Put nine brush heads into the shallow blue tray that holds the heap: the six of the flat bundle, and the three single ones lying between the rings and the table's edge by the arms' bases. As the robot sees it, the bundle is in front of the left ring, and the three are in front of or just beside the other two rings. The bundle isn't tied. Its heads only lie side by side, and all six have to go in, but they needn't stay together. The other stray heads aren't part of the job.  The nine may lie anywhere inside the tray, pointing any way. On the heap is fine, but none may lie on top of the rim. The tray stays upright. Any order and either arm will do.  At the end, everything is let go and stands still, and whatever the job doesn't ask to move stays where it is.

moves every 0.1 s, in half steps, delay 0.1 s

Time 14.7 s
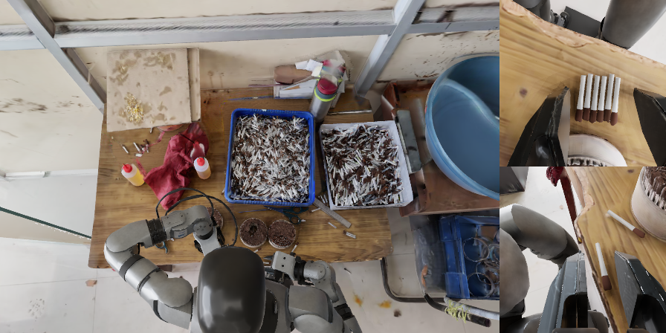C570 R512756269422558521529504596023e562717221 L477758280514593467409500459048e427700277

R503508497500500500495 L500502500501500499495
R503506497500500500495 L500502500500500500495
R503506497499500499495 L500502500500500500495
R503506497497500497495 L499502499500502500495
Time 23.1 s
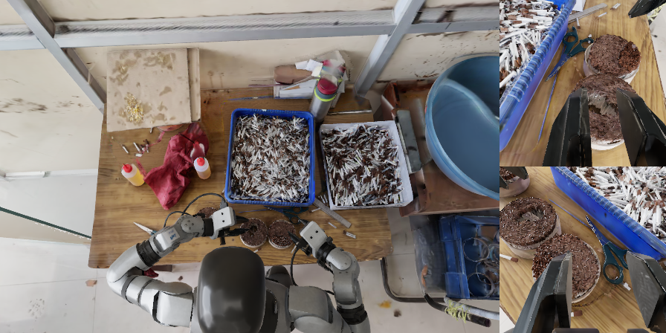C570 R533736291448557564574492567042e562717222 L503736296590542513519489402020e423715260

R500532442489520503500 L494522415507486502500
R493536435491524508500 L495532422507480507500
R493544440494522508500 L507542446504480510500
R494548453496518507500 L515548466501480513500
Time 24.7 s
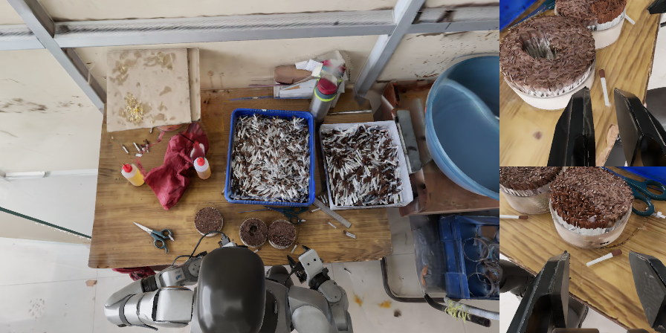C570 R533749277461560570587498550046e553705205 L503750282580549533540496409018e423720244

R497504491 L505500487
R496504490 L506500489
R497504491 L505498490
R497506491 L505498490
R497504491 L505498490
R497504491 L505498490
R496504490 L505498490
R497504491 L505498490
R497504491 L503498492
R497504491 L503500494
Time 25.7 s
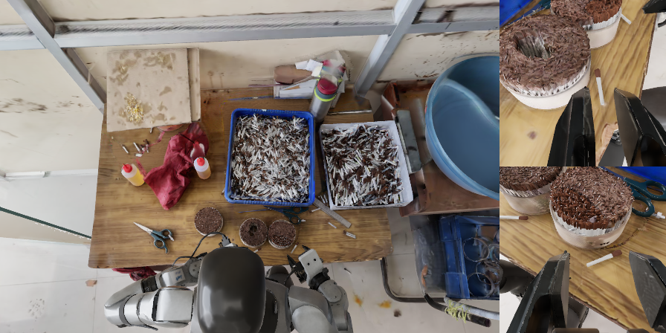C570 R533749277461560570587498550046e553705205 L503750281581549533540495408018e423720244

R497504491
R496504490
R497504491
R497504494
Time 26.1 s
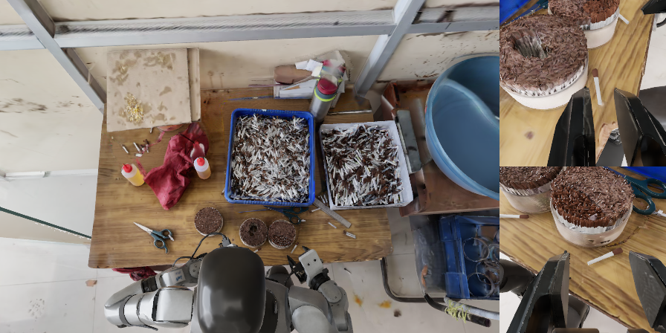C570 R533749276461560570587499550046e553705204 L504750281581549532540495408018e423720244

R496502496
R496502496
R497498491490520498495
R498492486483540497495
R502500490490538498495
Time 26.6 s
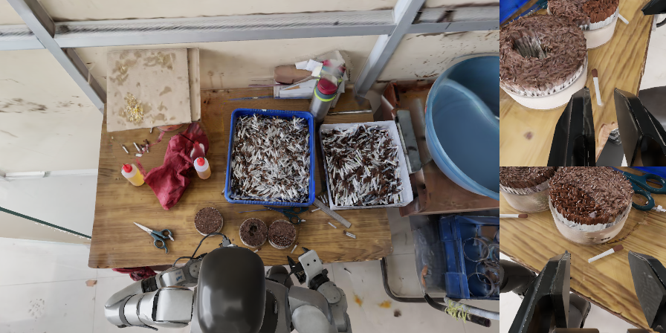C570 R533749276466563570590499544043e552704204 L504750281581549532540495408018e424720244

R500510497501522501495
R508522514511524500495e486520500 L507508502500498500500
R508532520511526497495e482532504 L514518503500494500500
R498532524508532500495 L513528505500494500500
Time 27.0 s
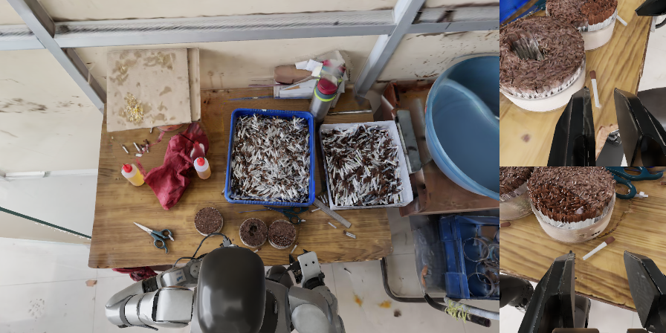C570 R534751277480562576596498527037e551703203 L505750281581548532540494408018e424721244

R492530521503536503500 L507536504e510512505
R490528510500522503500 L501532504
R490530498496508501500 L501528501
R495520494497500500495 L500518500500498500495
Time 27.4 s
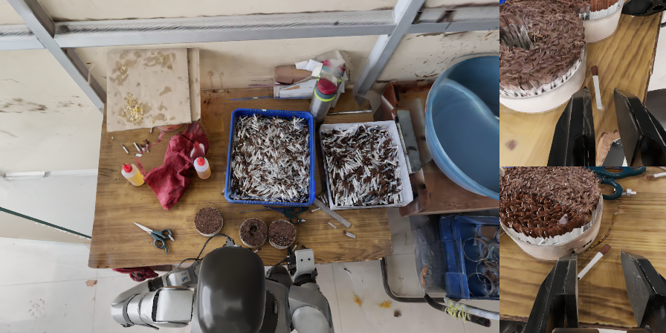C570 R533755281493559580600499510033e546710204 L506755281580549534542495409018e426723244

R496510496497500500495 L500510500499498501495
R496510493497500500495 L496510498497500503495
R493510493496500501495 L496510498497500503495
R493510493496500501495 L494508497497500503495
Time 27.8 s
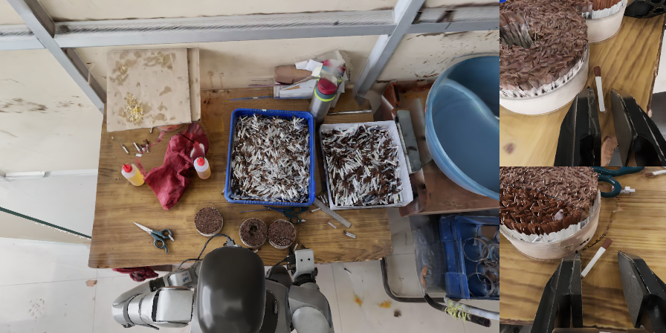C570 R534756282494558581600498509027e546710204 L507755282581547535543495410012e427724244

R492510491496498501495 L494508497497500503495
R492510491496498501495 L494508497497500503495
R492510491496498501495 L496508498
R492510491496498501495 L496508498
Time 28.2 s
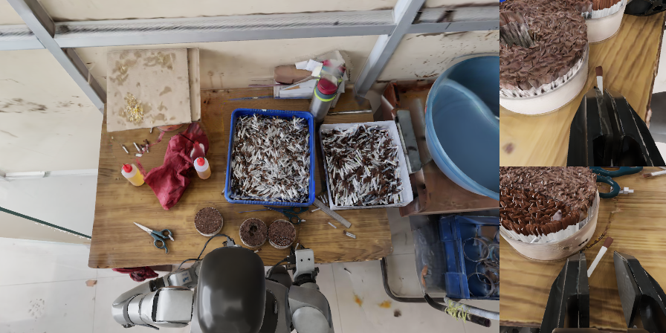C570 R534756282495558581600497509021e546710204 L507755282581547535543495410003e427724244

R492510491493498501495 L496508498
R492510491493498501495 L496508498
R492510491494498503495 L496508498498500504508
R492510491496498501495 L496508498
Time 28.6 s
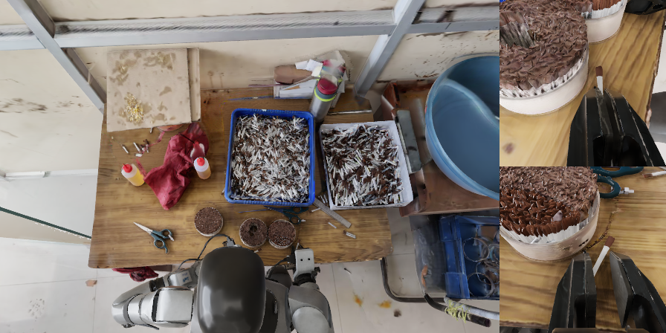C570 R534756282495558581600497509014e546711204 L507755282581547535543495410003e427724244

R492510491496498501495 L496508498
R493510490496498501495 L494508497
R493510490494498503495 L496508496
R493510490493498501495 L497508497
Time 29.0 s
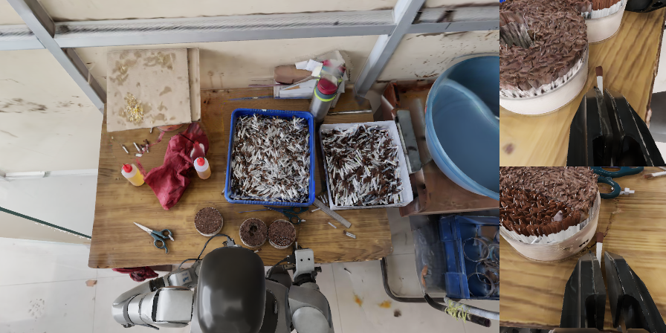C570 R534756282494558582600497509005e546711204 L507755282581547535542495410003e427724244

R493510490493498501500 L497508497
R493510490493498501500 L496508496
R493510490 L496508496
R493510490 L496508496
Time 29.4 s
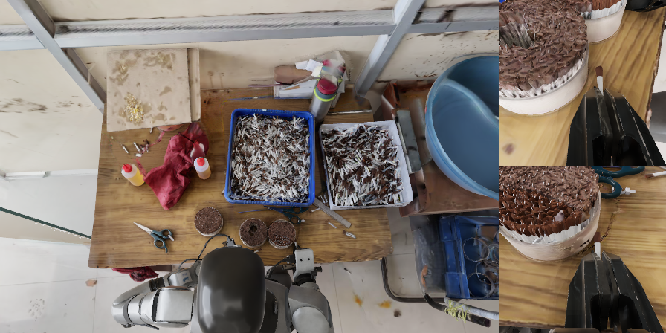C570 R534756282494558581600498509003e546710204 L507755282581547535542495410003e426724244

R493510490496498501508 L496508496
R492510491 L496508496
R503486494501500501500 L495484494500504497500
R514464500506502503500 L493458493503508492500
R525432529521498508500 L497424503509514478500
R529408560536494512500 L508390520515518461500
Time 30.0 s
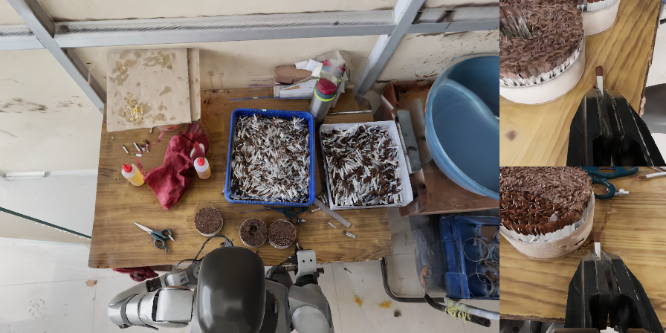C570 R535753282494557582600498509004e547709204 L505754280581548532540495408003e425721244

R523402583539492515500 L511390558517512465500
R516404592538494517500 L512400591515502475500
R499422592524496513500 L508420611507492487500
R492442587511500512500 L501442612500484497500
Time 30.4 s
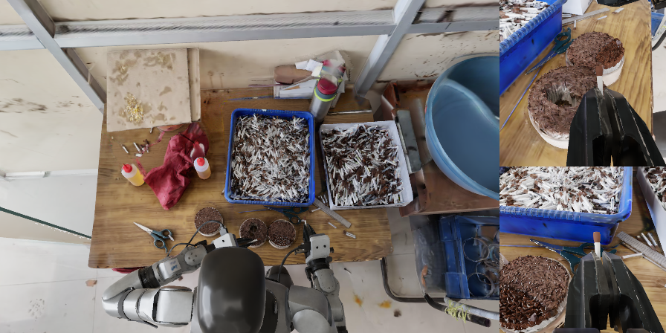C570 R539737297486535593599504514004e552715211 L506738290589534531533498406003e423718251

R484462582498500507500e551544603 L498452617500480503500
R481480573490500507500e545534612 L494462621498476507500
R480498569483498502500 L489472626495472510500
R483510569479500501500 L488476630495470510500
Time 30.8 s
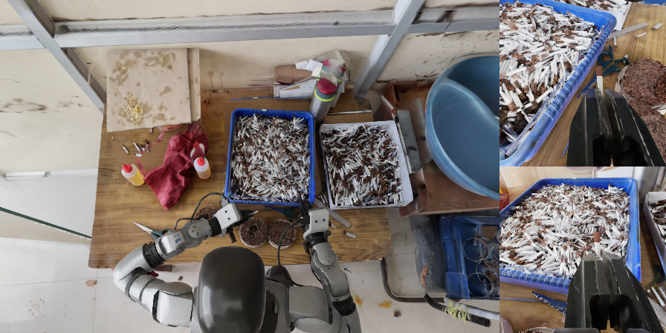C570 R535729313483531593598508516004e560723230 L506732309584538539542499409003e427718265

R484526570473496495500 L484490628494468514500e552498569
R484538570468494492500 L485498627494466514500e556496562
R487546565469494491500 L486506610497468511500
R489550555472494491500 L483508601501470510500
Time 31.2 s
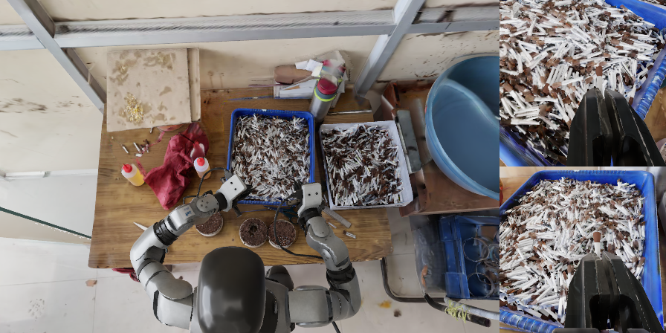C570 R532730326481543588598508518003e562725250 L505734328573549548556498417003e436718276

R492544541482498492500 L495508571504480504500
R493534531487500493500 L501502554507484502500
R497518520495502494500 L505488537509490497500
R498504513 L506474527511494495500
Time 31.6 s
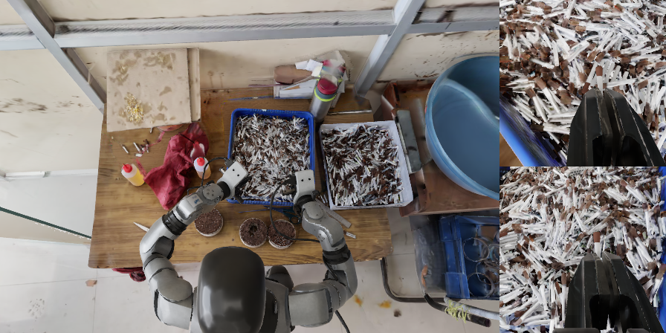C570 R530738332480554582598507519003e561724259 L503741338563555555565500424003e441718280

R501496507 L505466523511496495500
R501492507 L507466519510498493500
R501490507 L508466517510500493500
R501490507 L508466517510500493500
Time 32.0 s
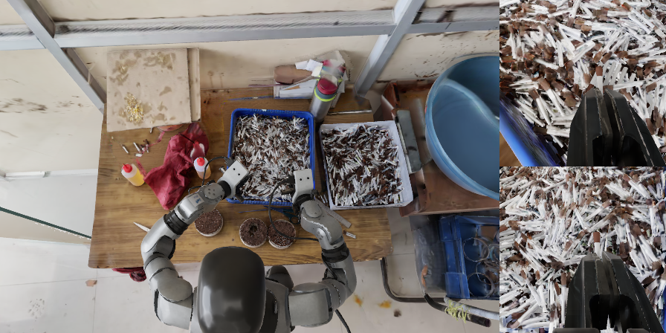C570 R529739332481556581598506519003e560725260 L503741339562555556567501425003e441719280

R501490507 L507466519510498493500
R500490508 L505466517509498495500
R501490507 L505466517509498495500
R501490507 L507466516507498493500
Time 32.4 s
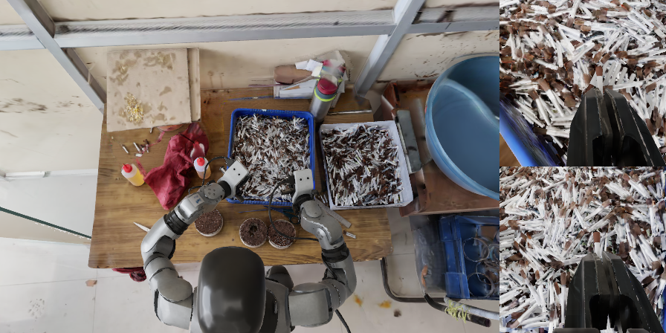C570 R530739332481556581598506519004e560725260 L503741339562555556566501425003e441719280

R501490507 L508466517509498492500
R503490509 L507466516509500492500
R503490509 L507466516509500492500
R501490507 L507466516509498492500
